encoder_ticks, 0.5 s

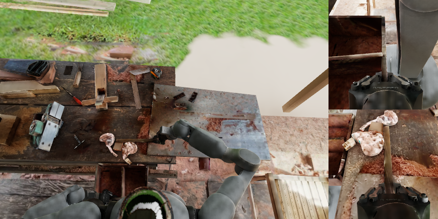R joints -9 54 -52 94 24 -35 -43, 426 32 42, 3 55 -83, 100 3 5, 22. L joints -36 22 139 -118 0 -7 30, 76 222 -44, 2 -62 -79, -100 -3 -1, 11. Camera 36 -33 1321, 43 0 -90, 5 -100 2
1943,2668,1452,3122,2321,1647,1562,22,1640,2300,3630,705,2048,1963,2392,11

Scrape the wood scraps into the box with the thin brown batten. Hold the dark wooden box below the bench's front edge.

1885,2596,1430,3304,2344,1576,1671,0,1640,2300,3630,705,2048,1963,2392,0
